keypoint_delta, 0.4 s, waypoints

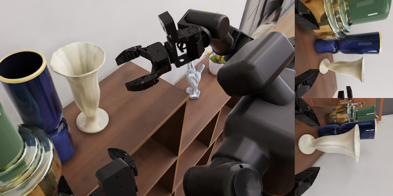R -86 531 583, -92 25 -31, -32 0 95, 105. L -138 540 306, -58 27 77, 80 2 60, 105. Camera 1077, 0 73 68, 100 0 0

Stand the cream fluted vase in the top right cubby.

R487496485503500498501500498
